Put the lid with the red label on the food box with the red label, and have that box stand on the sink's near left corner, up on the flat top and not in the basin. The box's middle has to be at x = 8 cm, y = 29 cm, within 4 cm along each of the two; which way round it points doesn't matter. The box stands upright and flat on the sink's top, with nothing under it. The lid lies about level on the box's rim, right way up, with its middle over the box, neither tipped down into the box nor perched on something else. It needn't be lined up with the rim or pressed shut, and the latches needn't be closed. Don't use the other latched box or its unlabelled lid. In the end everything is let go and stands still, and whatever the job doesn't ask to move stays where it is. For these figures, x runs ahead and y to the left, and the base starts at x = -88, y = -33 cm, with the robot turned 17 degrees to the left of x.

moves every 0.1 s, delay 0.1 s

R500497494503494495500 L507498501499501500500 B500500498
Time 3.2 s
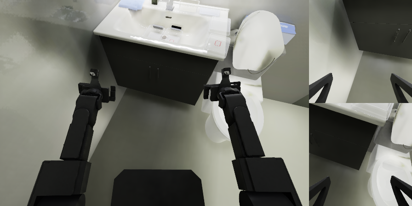C560 R574629351509554584599484500099e581605233 L439629350492554584599516499099e432605232

R500494488506488491500 L515498501
R504495481506486487500 L520495503498502500494
R508495480506486486500 L525492504498502500494
R504492483506485488500 L525489506500503500494
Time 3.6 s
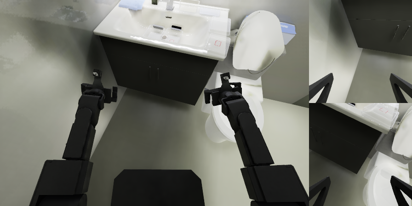C560 R573627347500546589595473514099e587603228 L442630349492558581599517498095e433605233

R503492484506486488500 L524490505500503499500
R503493483507486487500 L523491504499502500495
R501494482506485487500 L524490504499502500500
R502495481505485487500 L525490505499503499494
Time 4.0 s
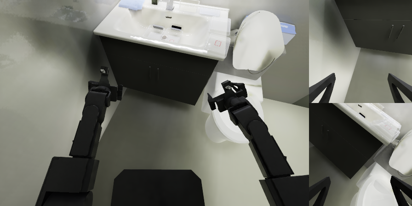C560 R573624341488538592585456529099e598598223 L449628350493560580598517495088e436606235

R503493483506486488500 L523490505
R502493483507486488500 L522490505500502500495
R500494482506485487500 L525491504499503499500
R501495481505485487500 L524490504499503500495
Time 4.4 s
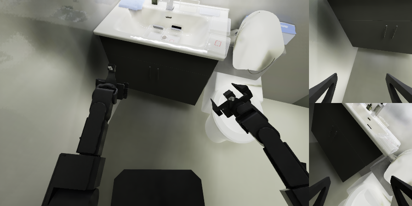C560 R573621335475531592570440539099e608592219 L456627351495562578598517493082e440606238

R501494482506485488500 L522490505499502500500
R501495482506485488500 L524490505499502499494
R500496482506485488500 L524490504499502500500
R501494482506486488500 L523491504499502500495
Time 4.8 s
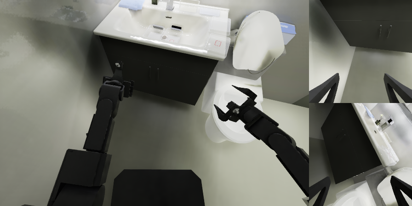C560 R572618329461528588550426546099e617584217 L463625352496565576598517490075e443606241

R501494482506486488500 L523491504499503499500
R500494481506485488500 L523491504499503500495e503498512
R501495482506485488500 L522491504e502498512
R501495482506485488500 L523492504499503500494
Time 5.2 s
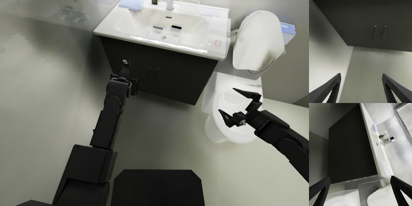C560 R572615322448526581528415545099e624577216 L471623352498566575598517488069e446606244

R501496482506485488500 L521494503498502500500
R500496481506485488500 L523494503498502500495
R500495482505486488500 L525495503498503499500
R500495482506486488500 L523495503498503500495e503496514
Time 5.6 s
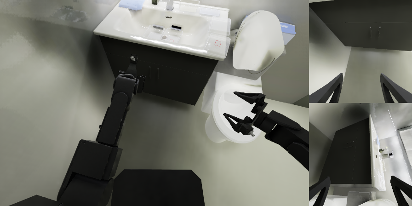C560 R572613316436528572504408540099e630569216 L477620353499568573597517485062e448605247

R500494482507485488500 L521495503498502500500e501496515
R500496481505485488500 L523495503498503501494
R500495481505485488500 L519497503497502500500
R501496488503491493500 L515498502
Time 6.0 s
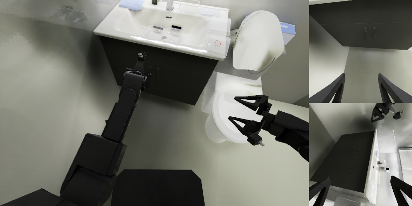C560 R572611310428533561482406529099e635562217 L484619354500570571597518483055e450604252

R500498489503492494500 L516496502499502500500e500496511
R499498486504490493500 L515497501e497496512
R501498486503491492500 L515497502499503500500
R502498492501495495500 L506500501
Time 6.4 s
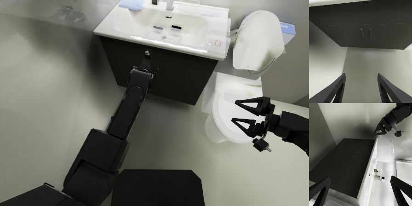C560 R572609306424536554470407521099e638557217 L490617355501571571597517482054e451603255

R499498492501495496500 L506501500498501500494
R499499491502493495500 L508500501498501500494
R500498490502492494500 L511498502e496495512
R501498491502493494500 L512497502499502500500e496495513
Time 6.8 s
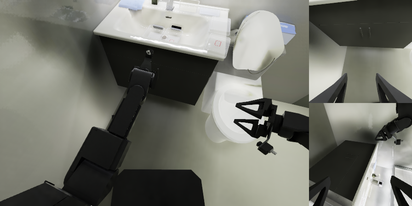C560 R572608303422540548463408515099e639554218 L492617355501572569597516482048e451602257

R500498491503494495500 L511498501499503502500
R500499493501496497500 L502501501
R500501495 L501502500
R501501497
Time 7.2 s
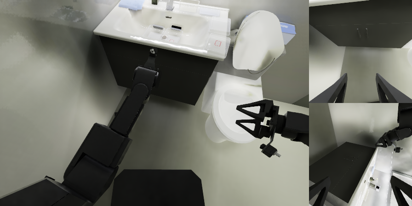C560 R572607302421541546459409511099e640552218 L494617355502573569596517480048e451602259

R501500497 L502499500
R501501498 L502499500
R501500498 L502499500
L502499501
hold
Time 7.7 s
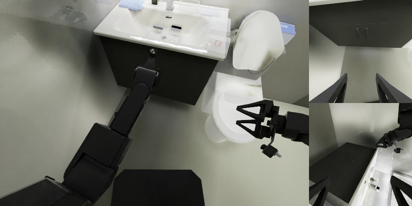C560 R572607301421542545458410511099e640551218 L494617355502573568596517480048e451602259

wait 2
B505500498
B510499497
B514499496
B518499496
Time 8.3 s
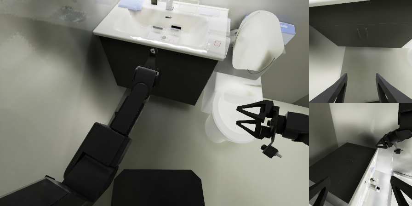C560 R572607301421542545458410511099e641551219 L494617355502573568596517479048e451601260

B519498496
B520498496
B520498496
B520498496
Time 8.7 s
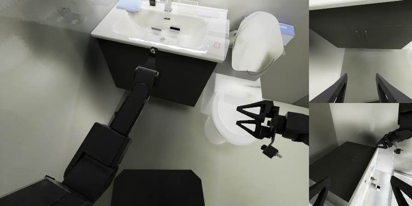C560 R572607301421542545458410511099e641551218 L494617355502573568596517479048e451601260

B520498496
B520498496
B520498496
B520498496
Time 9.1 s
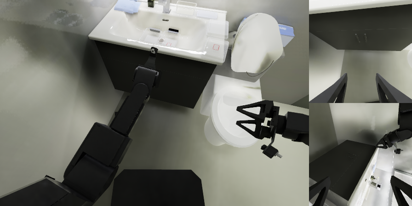C560 R572607301421542545458410511099e641551218 L494617355502573568596517479048e451601260

B520498495
B520498495
B519498496
B519498496
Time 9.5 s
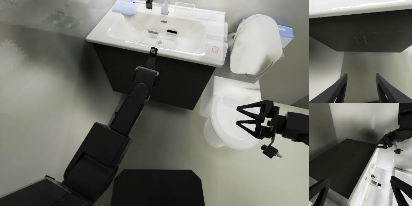C560 R572607301421542545458410511099e641551218 L494617355502573568596517479048e451601260

B519498496
B520498496
B520498496
B520498496
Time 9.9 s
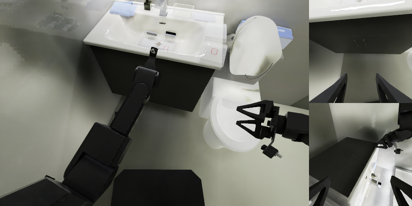C560 R572607301421542545458410511099e641551218 L494617355502573568596517479048e451601260

B520498496
B520498495
B520498495
B520498496
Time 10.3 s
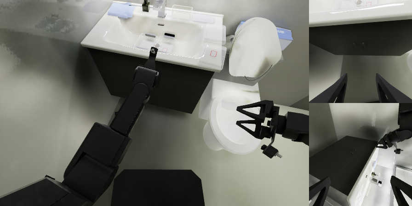C560 R572607301421542545458410511099e641551219 L494617355502573568596517479048e451601260

B520498496
B520498496
B519498496
B519498496
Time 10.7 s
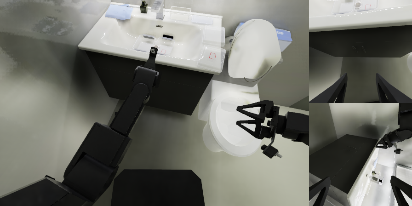C560 R572607301421542545458410511099e641551218 L494617355502573568596517479048e451601260

B519498496
B520498496
B520498496
B520498496
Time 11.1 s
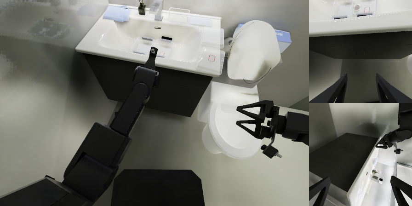C560 R572607301421542545458410511099e641551218 L494617355502573568596517479048e451601260

B520498495
B520498495
B520498496
B520498496
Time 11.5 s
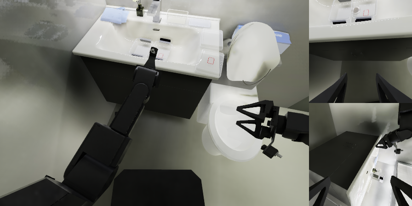C560 R572607301421542545458410511099e641551219 L494617355502573568596517479048e451601260

B520498496
B520498496
B520498496
B520498496
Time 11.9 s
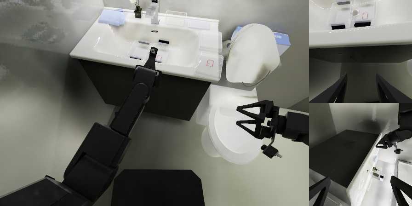C560 R572607301421542545458410511099e641551218 L494617355502573568596517479048e451601260

B519498496
B519498496
B519498495
B520498495
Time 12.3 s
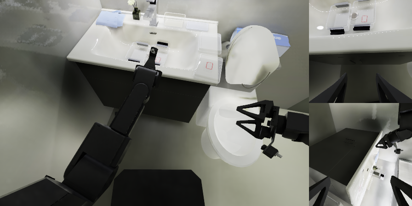C560 R572607301421542545458410511099e641551219 L494617355502573568596517479048e451601260

B520498496
B520498496
B520498496
B520498496
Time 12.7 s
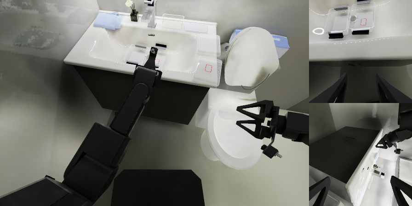C560 R572607301421542545458410511099e641551218 L494617355502573568596517479048e451601260

B520498496
B520498496
B520498496
B520498496
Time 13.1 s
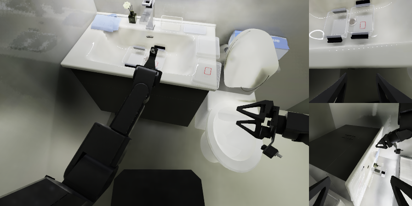C560 R572607301421542545458410511099e641551218 L494617355502573568596517479048e451601260

B520498496
B520498495
B520498495
B519498495
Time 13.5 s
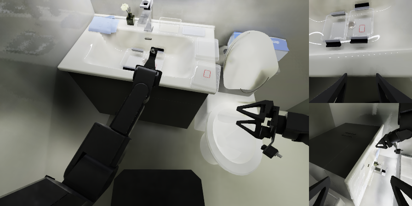C560 R572607301421542545458410511099e641551219 L494617355502573568596517479048e451601260

B519498496
B519498496
B520498496
B520498496
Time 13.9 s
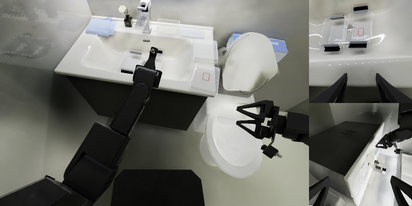C560 R572607301421542545458410511099e641551219 L494617355502573568596517479048e451601260

B520498496
B520498496
B520498496
B520498496
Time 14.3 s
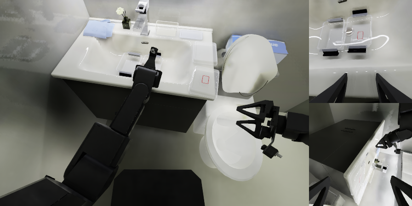C560 R572607301421542545458410511099e641551218 L494617355502573568596517479048e451601260

B520498496
B520498496
B520498495
B520498495
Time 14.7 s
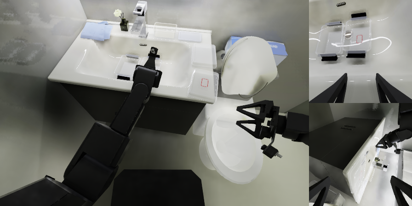C560 R572607301421542545458410511099e641551218 L494617355502573568596517479048e451601260

B520498496
B520498496
B520498496
B520498496
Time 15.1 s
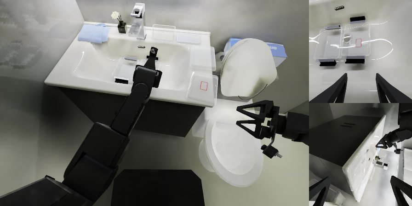C560 R572607301421542545458410511099e641551218 L494617355502573568596517479048e451601260

B519498496
B519498496
B519498496
B520498496
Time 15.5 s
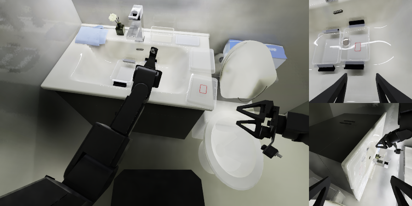C560 R572607301421542545458410511099e641551219 L494617355502573568596517479048e451601260

B520498496
B520498495
B520498495
B520498496
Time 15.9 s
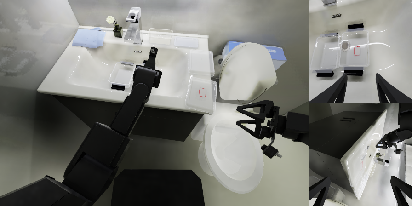C560 R572607301421542545458410511099e641551219 L494617355502573568596517479048e451601260

B520498496
B520498496
B520498496
B520498496
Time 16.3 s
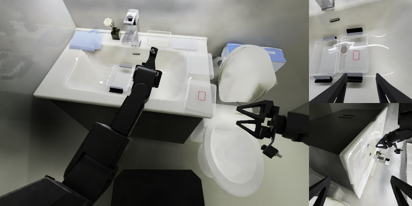C560 R572607301421542545458410511099e641551218 L494617355502573568596517479048e451601260

B520498495
B520499496
B520499496
B520498496
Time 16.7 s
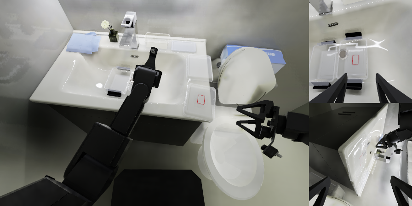C560 R572607301421542545458410511099e641551218 L494617355502573568596517479048e451601259

B515498497
B510498498
B505499499
hold
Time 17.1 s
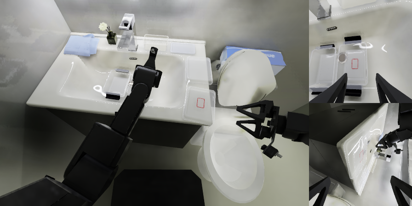C560 R572607301421542545458410511099e641551218 L494617355502573568596517479048e451601259

hold
hold
R493509504 L501510504499500500500
R487517508500500498500 L503519508
R480520512 L503526510497499501500
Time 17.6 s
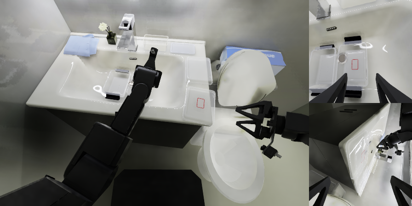C560 R571609301422545544455411510099e640552219 L494619356501573569596518479048e451601260

R478521512500501501500 L505527509496499500500
R480523512 L506526510496500499500e502493515
R480522513499501500500 L504526510496499500500e500492516
R487515509 L502516507498500502500
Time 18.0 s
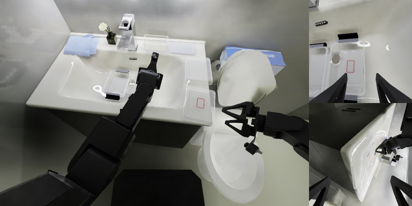C560 R565617305423546543453412510099e636561222 L496628360501575566597516480048e453600264

R487512508 L500517505
R488515507 L502517505498500500500
R485516508500501501500 L501518505497499501500
R488510505 L504509503
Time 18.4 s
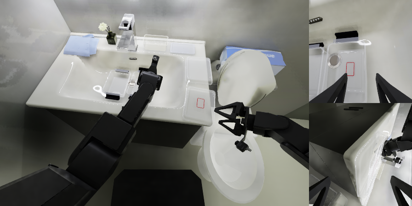C560 R561622308423547543452413511099e632567225 L495634363499576565596518480048e453598267

R492508504 L506507502e499495509
R492508504 L504507504e497494510
R490510503 L501507505499501502500
R490509503 L496509503
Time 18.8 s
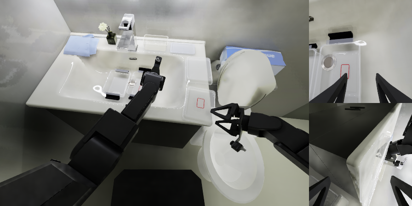C560 R559626308424548543452413511099e630570226 L498637365500577564596517480048e454596270

R491508504 L497509502
R492508504 L500508502
R491507503 L500507503
R492506503 L501504502e497496507
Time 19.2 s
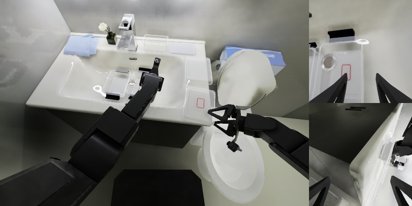C560 R558628309424548544452413511099e629572227 L497640366498578563596518480048e454595272

R493503503 L502502500e497497505
R494501503 L501498501
R495501503 L496500501
R495501502 L496500501
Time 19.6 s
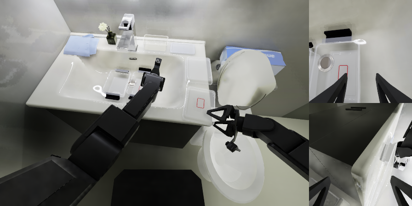C560 R557629309424548544452413511099e628572227 L499641365500578563596517480048e454595273

R496501501 L497500501
R497501501 L497500501
hold
hold
